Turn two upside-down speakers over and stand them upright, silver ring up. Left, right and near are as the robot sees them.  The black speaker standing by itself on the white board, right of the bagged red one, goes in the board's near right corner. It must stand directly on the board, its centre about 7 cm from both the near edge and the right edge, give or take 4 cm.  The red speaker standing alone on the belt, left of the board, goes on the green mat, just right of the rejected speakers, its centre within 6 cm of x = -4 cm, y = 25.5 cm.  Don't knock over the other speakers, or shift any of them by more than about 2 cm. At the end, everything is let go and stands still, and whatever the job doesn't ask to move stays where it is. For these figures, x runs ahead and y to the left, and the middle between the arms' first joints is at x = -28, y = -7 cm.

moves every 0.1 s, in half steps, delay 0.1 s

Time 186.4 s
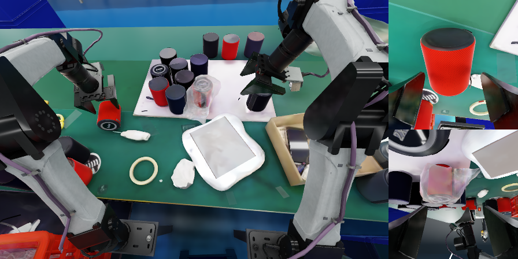C560 R540599348463593504485498401087 L414619343496597524598499520085

L483478563573504515500
L483472563575504514500
L485468563575504516500
L482466561577504515500
L482464561577504515500
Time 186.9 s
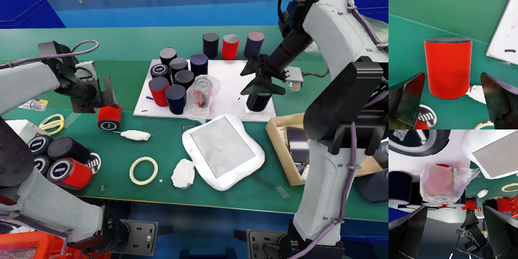C560 R540599348463593504485498401087 L414616343491584554598498519085

L482458561577504515500
L482456561580504517500
L483452559580504519500
L485468548576502518500
L486480537571500517500
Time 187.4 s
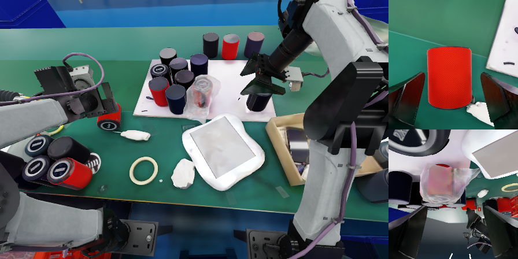C560 R540599348463593504485498401087 L413617345486561578598499518085

L487494529556500513500
L487498527542498509500
L487502527533498505500
L491508521524500504500
L495522512515500500500
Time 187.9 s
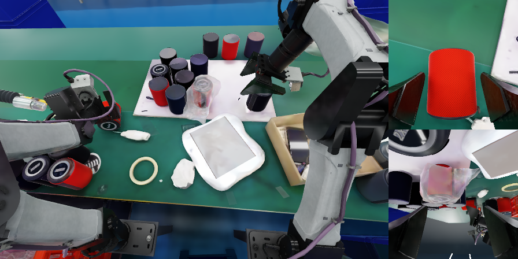C560 R540599348463593504485498401087 L412621345482544588598502519085

L497522511512500499500
L498528509510500497500
L499532504508500498500
L499530504506500498500
L499528504506500498500
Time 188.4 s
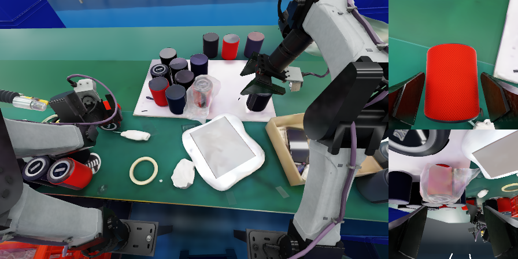C560 R540599348463593504485498401087 L412624345482545587598501519085

L499526504508500498500
L499528504506500498500
L499524504508500498500
L498518507508500498500
L498514507510500499500
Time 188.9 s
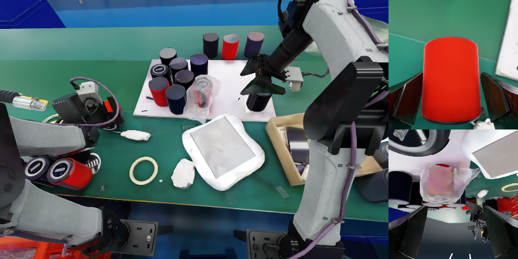C560 R540599348463593504485498401087 L413626344482547587598501519085

L498512507510500499500
L498512507510500499500
L498512507508500498500
L498506509508500500500
L498490513513500501500
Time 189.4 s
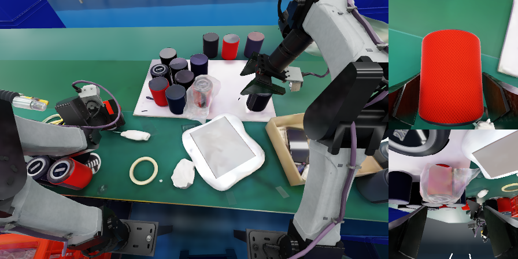C560 R540599348463593504485498401087 L413630343483549586598500520085

L496480516513502502500
L496480516511502503500
L497484511509500504500
L498490509
L499496504
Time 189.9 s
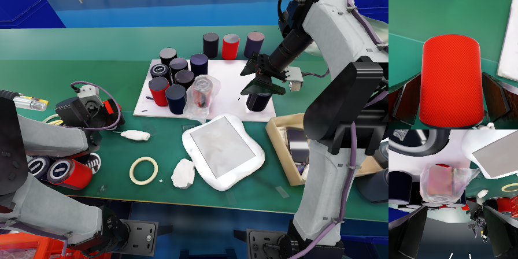C560 R540599348463593504485498401087 L412628345483543589598499519085

hold
hold
L501504498
L501504498
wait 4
L499502498498500501460
L499502498498500501460
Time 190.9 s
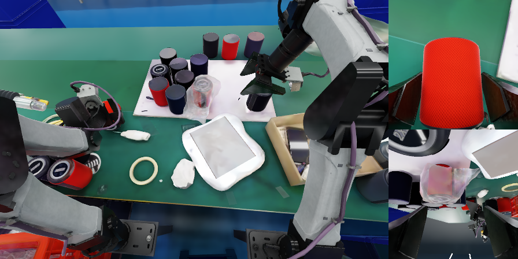C560 R540599348463593504485498401087 L412628345482542589598500520080

L499502498498500501460
L500502500498500499460
L500502500498500499460
L502468514509504502490
L504436528520508505490
L515446515506514500490
L528454502495522495490
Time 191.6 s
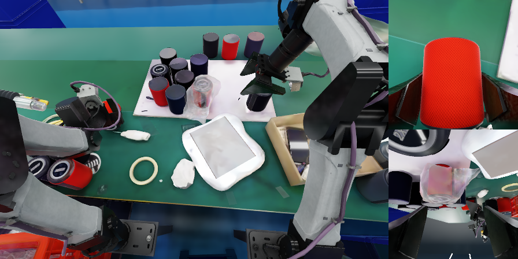C560 R540599348463593504485498401087 L412628345483543589598499520080

L531418499486532496490
L530382502485540498490
L520368503484546502490
L509368502485548504490
L512404484477548507490
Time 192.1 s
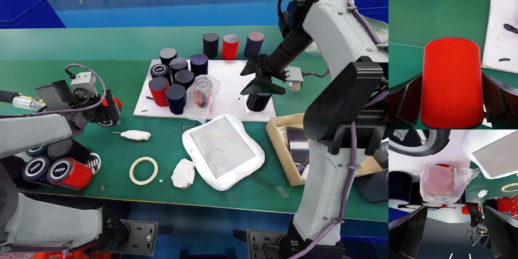C560 R540599348463593504485498401087 L415615345500556583600498502080

L521440465468548505490
L523464450463546508490
L515474444460542512490
L509482443460540513490
L506490442458540514490
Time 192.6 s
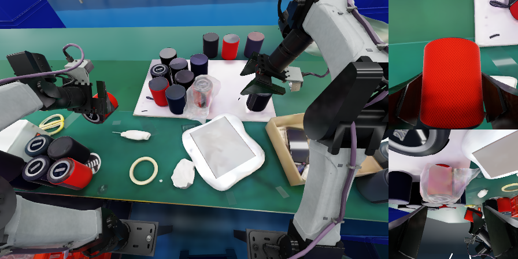C560 R540599348463593504485498401087 L416609339513574566598501480080

L509494437459540516490
L510492435459540518490
L512488434460542520490
L514488434460542520490
L514488434460544522490
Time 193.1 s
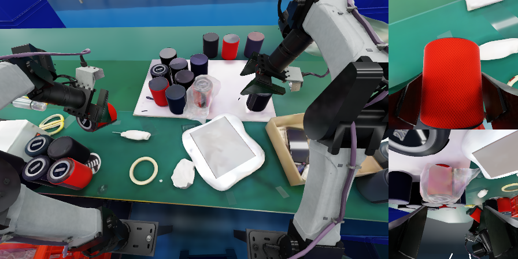C560 R540599348463593504485498401087 L417611328516590541591502460080

L513490430460542522490
L509490431462542526490
L507488431462542527490
L504488434463542529490
L502488435463542531490
